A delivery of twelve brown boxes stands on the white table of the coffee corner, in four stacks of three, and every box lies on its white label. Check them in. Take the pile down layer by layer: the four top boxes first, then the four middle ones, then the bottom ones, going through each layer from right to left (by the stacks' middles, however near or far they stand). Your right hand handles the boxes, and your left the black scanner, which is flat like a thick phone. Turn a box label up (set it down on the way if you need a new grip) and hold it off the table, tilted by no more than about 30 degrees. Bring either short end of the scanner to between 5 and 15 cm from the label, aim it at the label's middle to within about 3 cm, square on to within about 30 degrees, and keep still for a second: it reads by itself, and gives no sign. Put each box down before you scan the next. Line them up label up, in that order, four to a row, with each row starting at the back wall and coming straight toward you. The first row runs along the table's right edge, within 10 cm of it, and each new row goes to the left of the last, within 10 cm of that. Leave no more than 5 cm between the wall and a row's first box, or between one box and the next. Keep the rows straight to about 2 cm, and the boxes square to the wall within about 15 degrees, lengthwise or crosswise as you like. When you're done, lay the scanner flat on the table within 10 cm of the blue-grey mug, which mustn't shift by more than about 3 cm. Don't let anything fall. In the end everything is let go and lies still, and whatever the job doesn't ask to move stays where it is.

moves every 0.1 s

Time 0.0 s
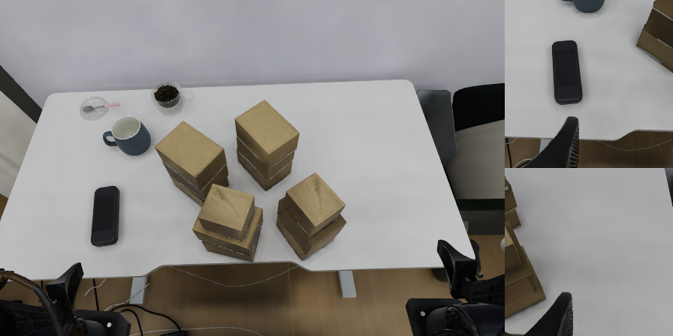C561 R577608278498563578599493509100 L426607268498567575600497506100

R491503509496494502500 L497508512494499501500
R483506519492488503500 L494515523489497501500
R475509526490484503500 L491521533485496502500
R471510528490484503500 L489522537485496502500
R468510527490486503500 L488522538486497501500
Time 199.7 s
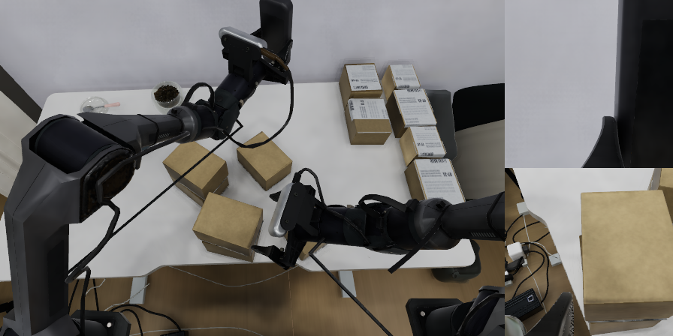C561 R502643297427563526534500594099 L511604382553492584585501447062

R480530508
R479532510
R479532510
R480533510
R480533510
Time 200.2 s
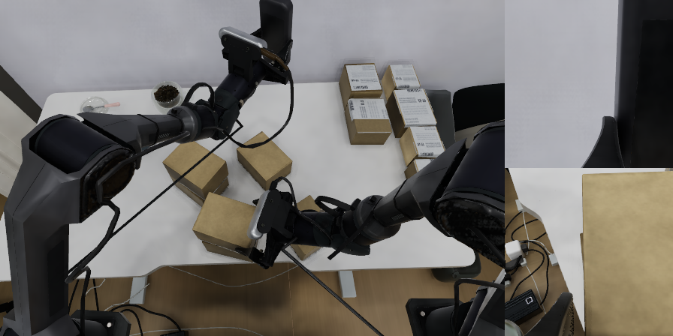C561 R493657300427564525534501594099 L511604382553492584585501447062

R481532510
R487521507
R494511505
R499504503502500500461
R501502502501500500461
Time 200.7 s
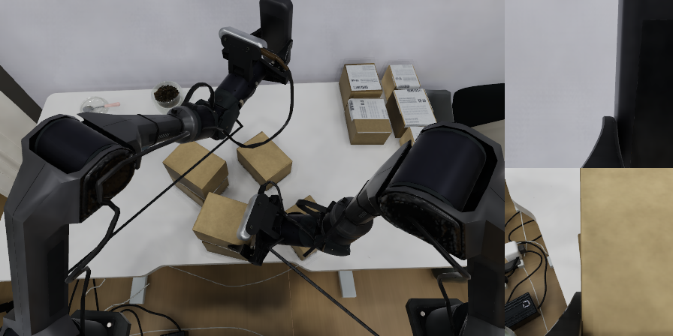C561 R489663301427563526533500594081 L511604382553492584585501447062

R501502502501500500476
R501502502501501500485
R501502501501500500485
R501502501501500500485
R504489502501501498490
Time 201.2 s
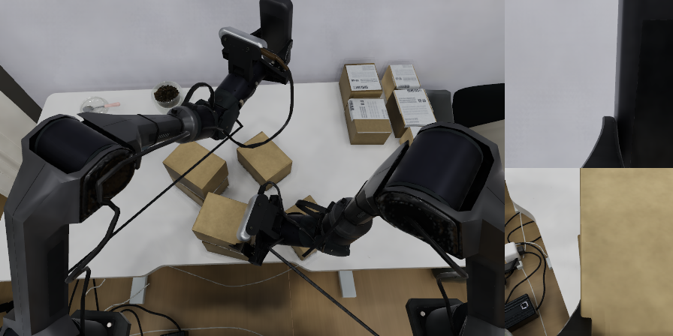C561 R489663301427563526533499594076 L511604382553492584585501447062

R507477502501501496490
R519473502504501490490
R529473502506501485490
R538479500506500482490
R542483499505500480490
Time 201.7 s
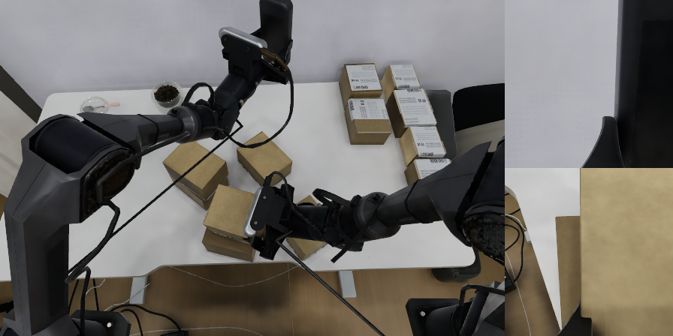C561 R498655303439573531532487594076 L511604382553492584585501447062

R543485497503500480490
R544486498502500480490
R545487499501499479490
R546488500500498479490
R546488500498497479490
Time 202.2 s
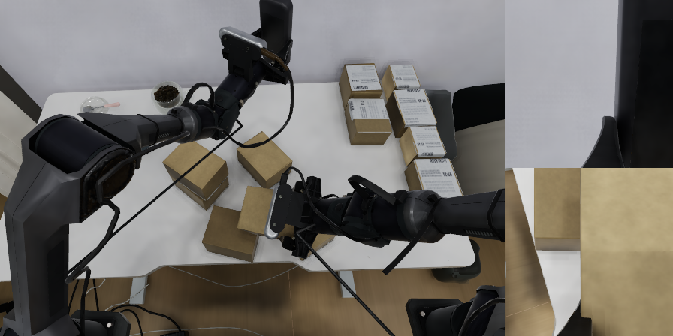C561 R516650303462587532523476594076 L511604382553492584585501447062

R544487501498497479490
R543487501496496479490
R544488500496496479490
R545491501495495478490
R546493501495495477490
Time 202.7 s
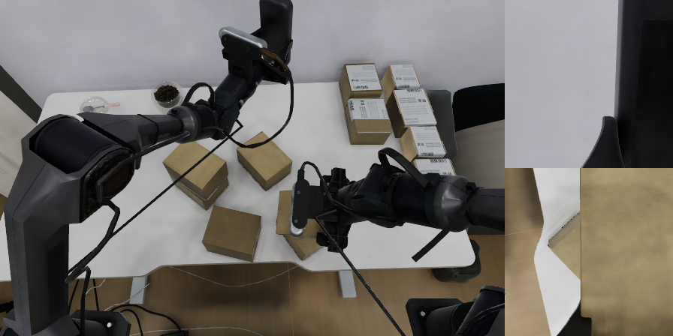C561 R533647302487596524511477597076 L511604382553492584585501447062

R547495502495495476490
R548496502495496476490
R549498501495497476490
R550501500494497475490
R550504500494497474490
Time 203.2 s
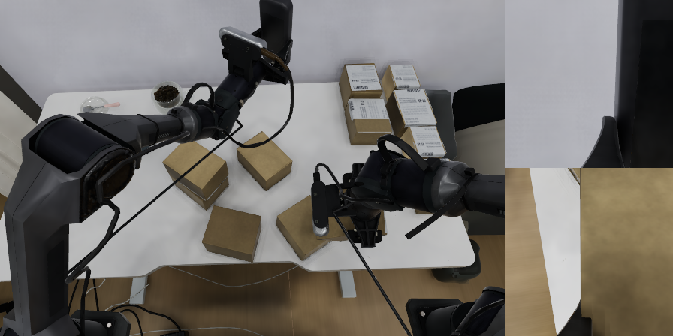C561 R551647303516597517498483599076 L511604382553492584585501447062

R549506501495497474490
R544510502495496474490
R539513503496496474490
R530521502496495475490
R522526502496494476490
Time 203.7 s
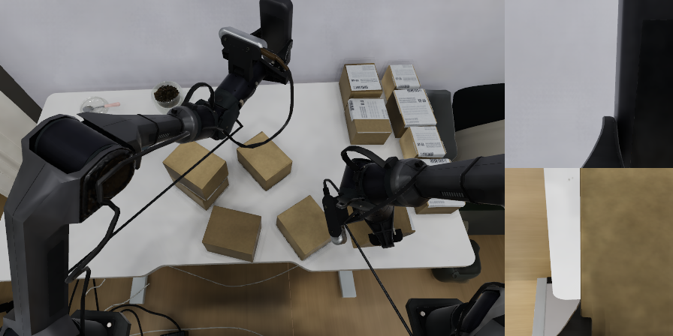C561 R565655303546588512486494599076 L511604382553492584585501447062

R513518502498496483490
R509516502500496487490
R508515502501496488490
R507517501500495489490
R505510502501497492490
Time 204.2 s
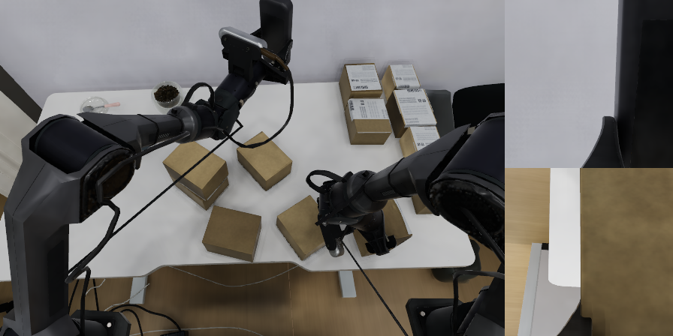C561 R567664303558580512479500598076 L511604382553492584585501447062

R504508503502498495490
R504507503502499496490
R504507503502499497490
R504506503502499497490
R504503503502500497490
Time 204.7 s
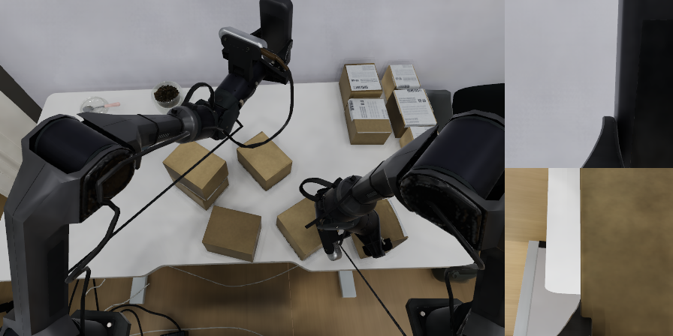C561 R567668303559579513478500598076 L511604382553492584585501447062

R505503503502500497490
R505503503502500497490
R505504502502500497490
R504501502502500497490
R504498503502500497490
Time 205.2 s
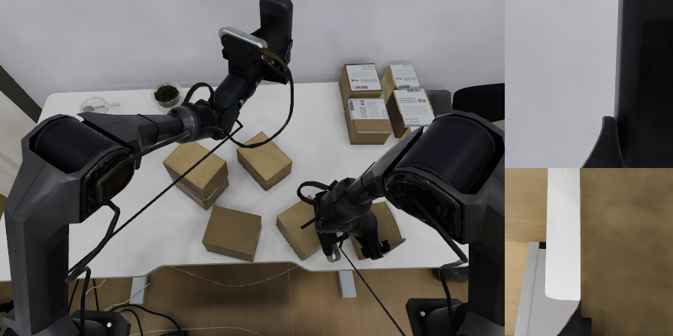C561 R567671303560579513478500598076 L511604382553492584585501447062

R504496503501499497490
R505495503501499497490
R505495502501499497490
R505495502502500497490
R505496502501500497490
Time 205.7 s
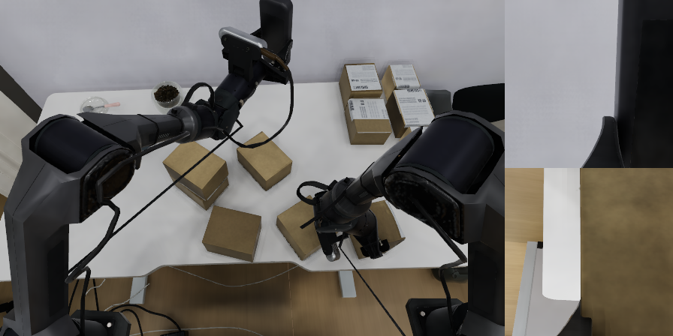C561 R567671303560579514478500597076 L511604382553492584585501447062

R505496501
R503497500
R502498500
hold
hold
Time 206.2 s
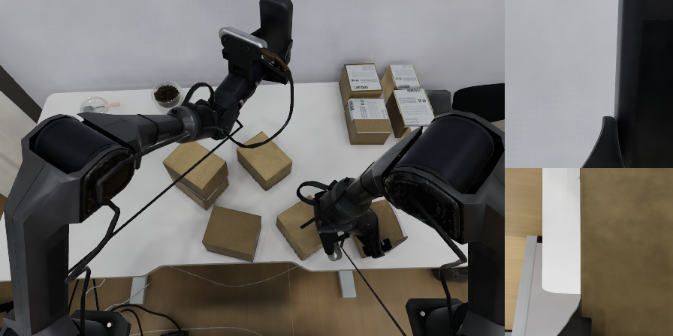C561 R568670303561578514478500597076 L511604382553492584585501447062

hold
R500500500500500500524
R500500500500500500524
R500500500500500500516
hold
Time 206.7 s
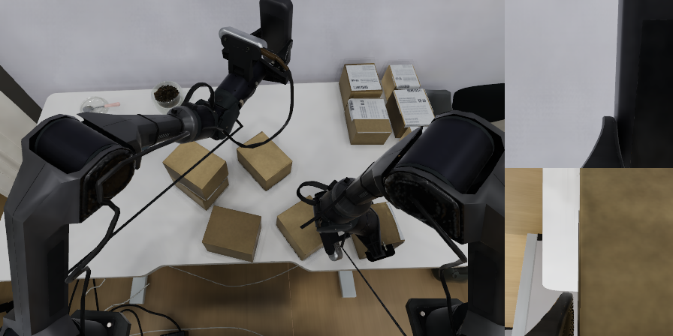C561 R568670303562577514478500598099 L511604382553492584585501447062

hold
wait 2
R495487499
R492473499
R491461498
R492458496
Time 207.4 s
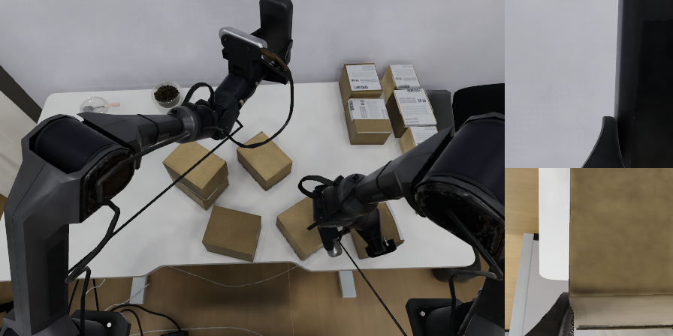C561 R566661304561577516477498597099 L511604382553492584585501447062

R497467494500509501500
R501478493500517502500
R503489493500522503500
R504495494500525503500
R504498495501526503500
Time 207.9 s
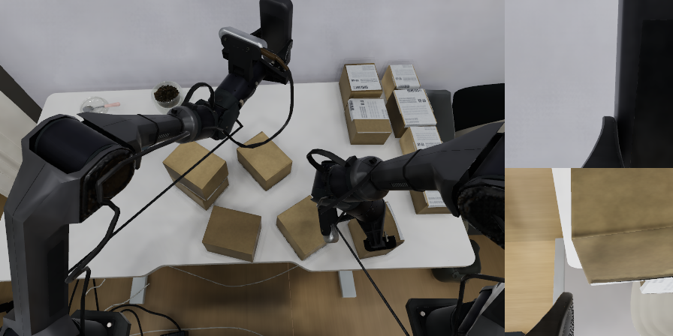C561 R566654303561579503499496600099 L511604382553492584585501447062

R504500495501526503500
R504502495501527503500
R504503495500527503500
R503503495500527503500
R503503495500527502500
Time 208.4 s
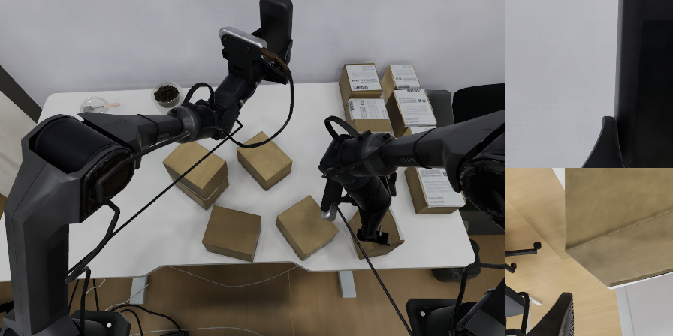C561 R568654302555582485534495594099 L511604382553492584585501447062

R503503494500527502500
R503503494500528502500
R503503495500528502500
R502503495500527503500
R502502496500527503500
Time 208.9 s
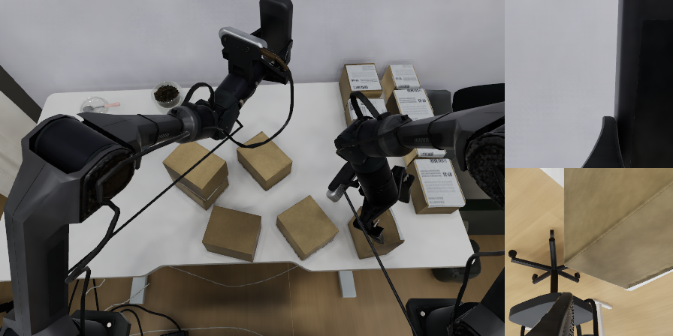C561 R569655301544584469565494576099 L511604382553492584585501447062

R501502496500527503500
R501502497500527502500
R501503497499527502500
R500503497499527503500
R500502497499527503500
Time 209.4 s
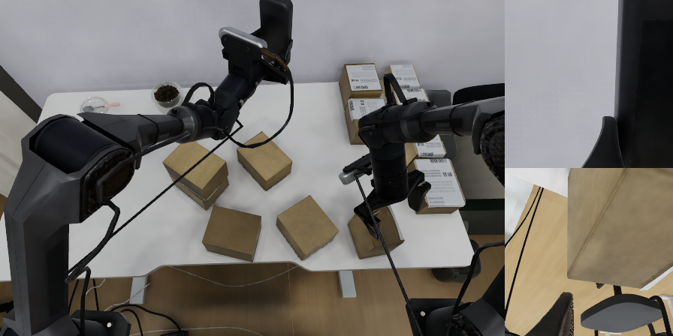C561 R571655300528585456587496549099 L511604382553492584585501447062

R500502498500528503500
R499502499500528503500
R499501499499527503500
R499501500499527503500
R499501501499527503500
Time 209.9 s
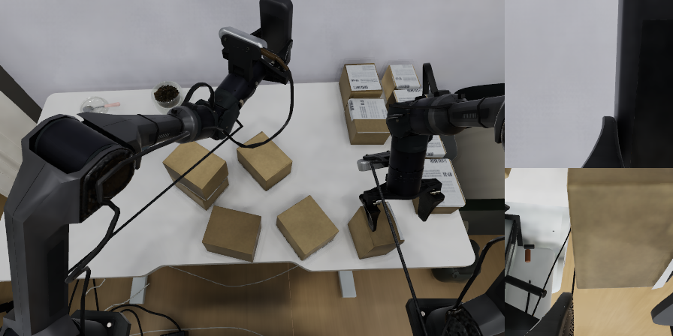C561 R571655299509586450599498515099 L511604382553492584585501447062

R499501501499527503500
R499500501498527502500
R499500501498527503500
R499500501498527503500
R499500502498527503500
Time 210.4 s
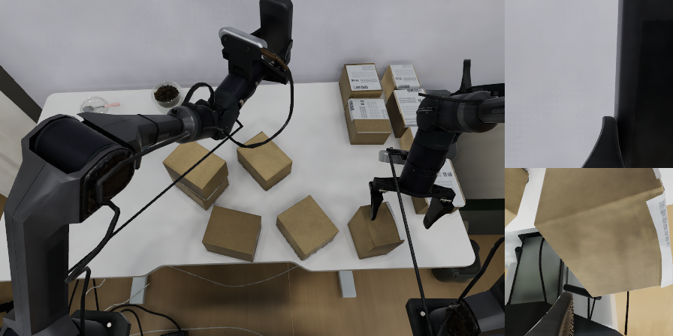C561 R572655300489586450598501479099 L511604382553492584585501447062

R499499501497527503500
R499499500497528503500
R499499500496528503500
R499499500496527504500
R499499501496527504500
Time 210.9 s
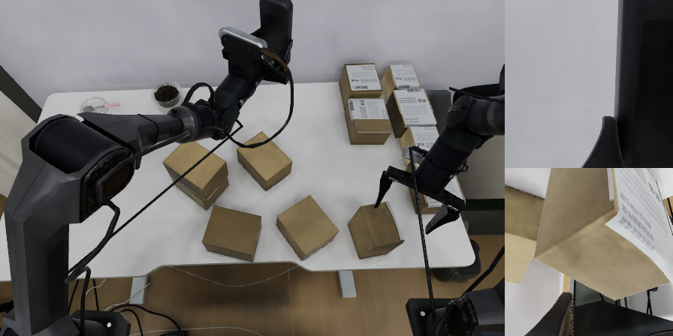C561 R573654302469584455584502446099 L511604382553492584585501447062

R499498500496527504500
R499498501496527504500
R499498502497527503500
R500498503497527503500
R500498504498527503500
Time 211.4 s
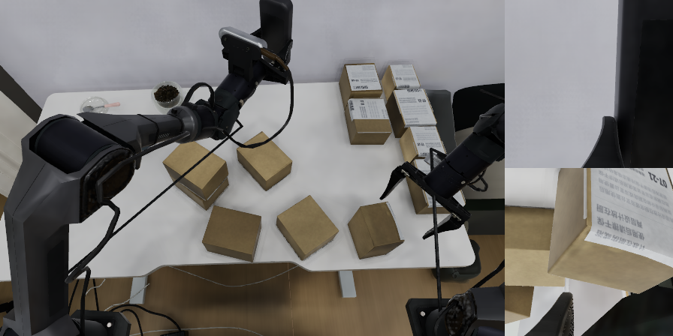C561 R573653302452581465561501420099 L511604382553492584585501447062

R501498505498527503500
R501498506498528503500
R502498506497528503500
R502498506497528503500
R501498505498519502500
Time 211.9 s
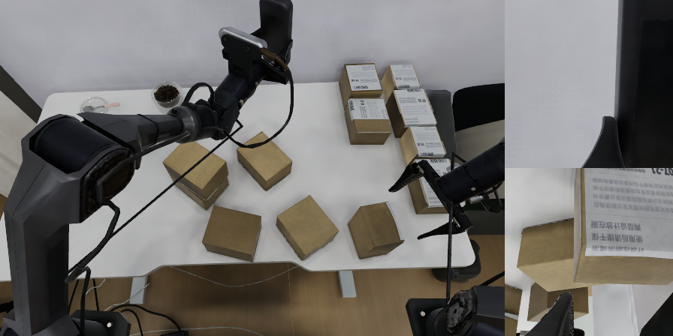C561 R574652304440578481530499405099 L511604382553492584585501447062

R500499504499511501500
R499500503500505501500
R499500502500504501500
R499500502500503500500
R499500501500503500500
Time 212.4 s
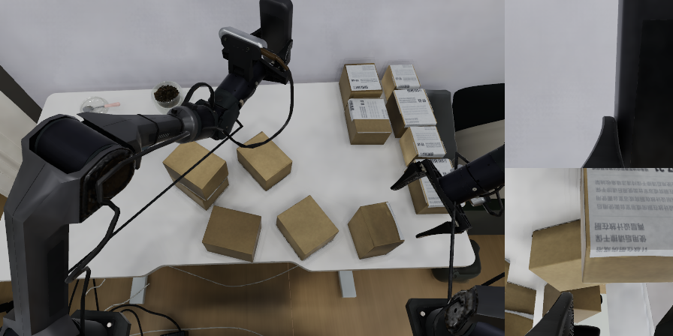C561 R574652305439578483525499403099 L511604382553492584585501447062

hold
hold
hold
hold
hold
R496511499501503501500
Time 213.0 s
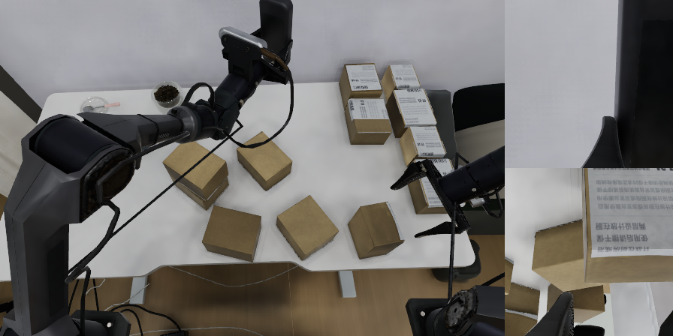C561 R574652305439578485522499403099 L511604382553492584585501447062

R492522497501505501500
R488530496500505501500
R487533496500503500500
R486534497
R484533497
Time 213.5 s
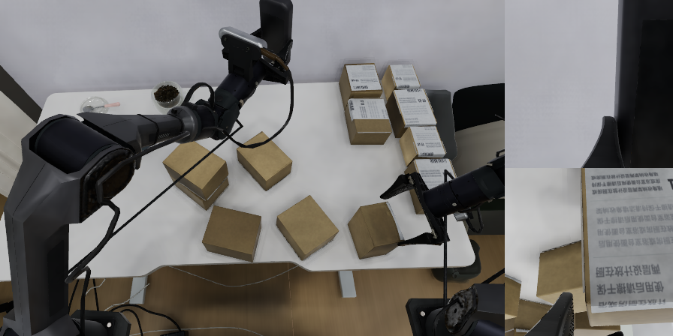C561 R570663304438578490514499401099 L511604382553492584585501447062

R484533497
R484532497
R488522497
R493512497
R496505497500498501461
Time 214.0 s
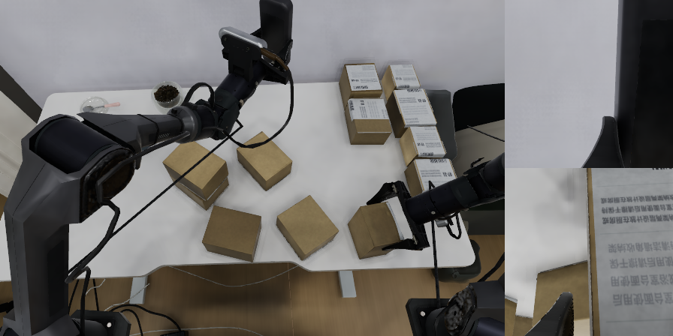C561 R566672304438578490515499401092 L511604382553492584585501447062

R497503497500498501461
R497502497500498501476
R497502497500497501481
R497502497500498501481
R498502497500498501482
R499491498500496499490
R499479499501495497490
R500479503503491492490
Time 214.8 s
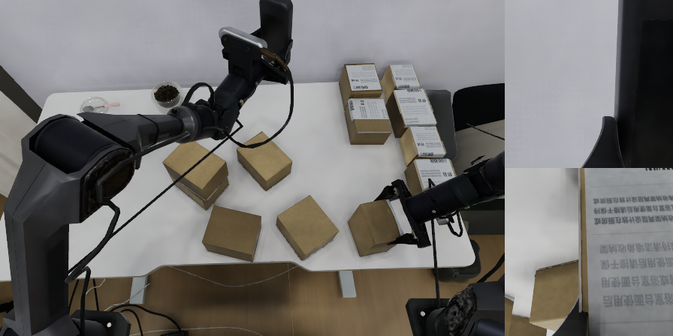C561 R566670304441580490518501402080 L511604382553492584585501447062

R500482506505487488490
R499487510507485485490
R501490514509485484490
R503491518512486483490
R504490521513486483490
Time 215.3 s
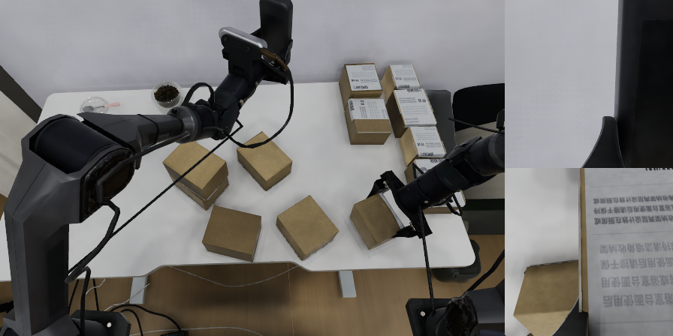C561 R565666306460591488539505408080 L511604382553492584585501447062

R505490523515486483490
R504490523515486483490
R505491524517486484490
R505492523517486484490
R505493522518486485490 L513501496499503499490
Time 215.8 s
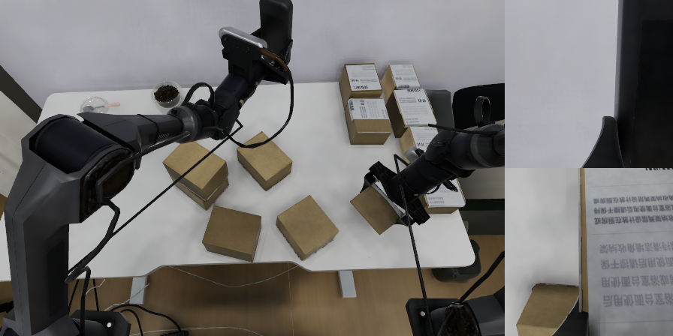C561 R566665313481598500559512420080 L511604382553492584585501447062

R504494522518487486490 L526502491497506498490
R502494522519486488490 L536503486496508498490
R501494524521486490490 L541507484494510498490
R501493523521485490490 L541512484493510499490
R501493522522484490490 L540515484492510499490
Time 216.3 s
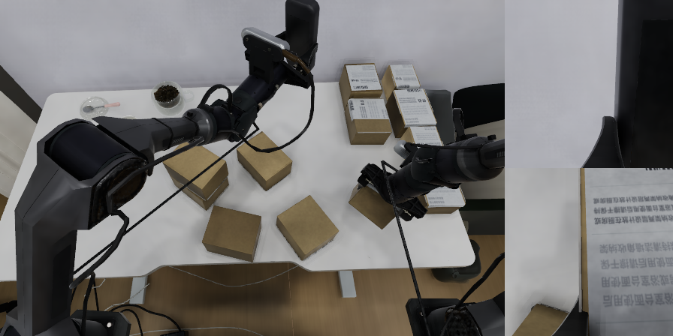C561 R567666318494598520576518437080 L524603376561493579578496438062

R501492522522484489490 L539514483493510499490
R501491523522484489490 L538513483493510499490
R501490524521484488490 L538512482493509499490
R502490525521485488490 L537512481493509499490
R502491524521486488490 L537512479493509500490
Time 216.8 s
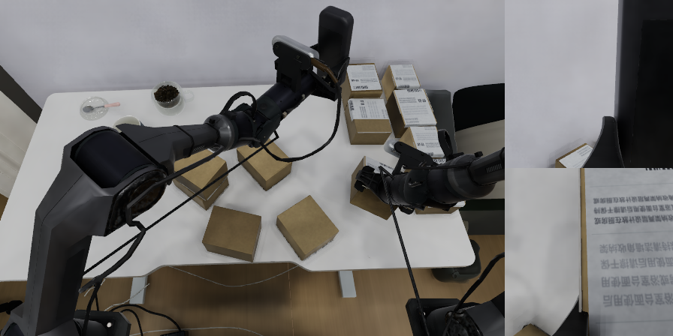C561 R568665324500591542590518460080 L539606369571496570570489429062

R500492523520486488490 L536512479492509500490
R498492524520484487490 L536512478493509501490
R497492525520484487490 L535512477493508500490
R497491520516488491490 L524511485495505501490
R496491519515489493490 L521510486495505501490
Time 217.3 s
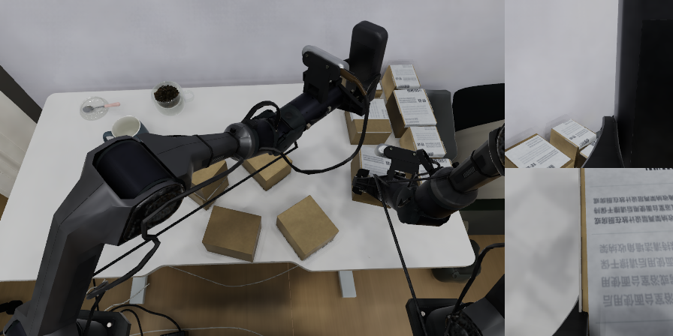C561 R569666329504580560597510479080 L552607360578500562562483423062

R496491518514490493490 L519510488495504501490
R495491518514490493490 L519509488495504500490
R495491516512492495490 L515508490496503501490
R495491514511493496490 L513508491496503501490
R495491513510493497490 L511508493497503501490
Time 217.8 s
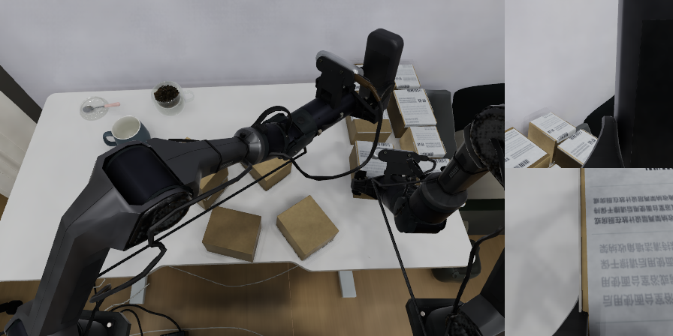C561 R569666333505573569599504489080 L558608356581502559558480421062

R494491512510493497490 L511508494497502501490
R494491512510494498490 L510508494497502501490
R494491512509495498490 L510508493497502501490
R495491511509495498490 L509508494497502501490
R495491511509495498490 L509508495497502501490
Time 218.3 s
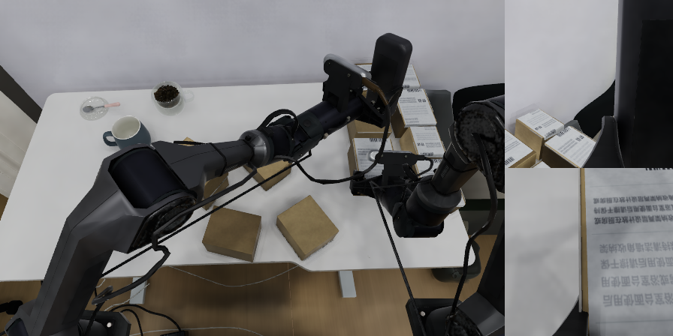C561 R569666335504568574600500495080 L561609353582503556556479420062

R495490510508495499490 L508508496497502501490
R494490510507496500490 L506507497
R494491508506497500490 L504507499
R495491508505498500490 L503507500
R496491508505498501490 L502506500
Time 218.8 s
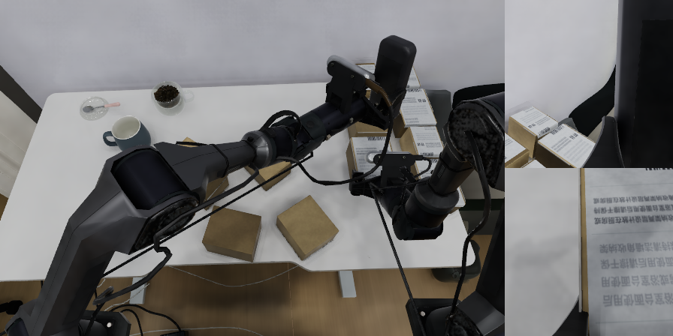C561 R568666335503566575600499498080 L563609352583504555555478419062

R496491508505498501490 L502506500
R496492507504499501490 L502506500
R497494505503499501490 L502506500
R498496503 L501504500
R499496502
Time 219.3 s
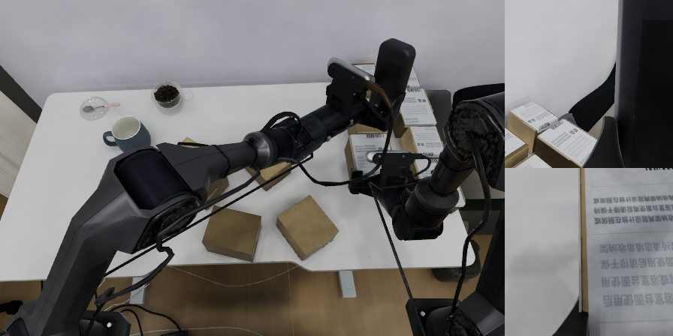C561 R567664336501564577600499499080 L563611352583506555555477420062

R499497502
hold
hold
hold
hold
hold
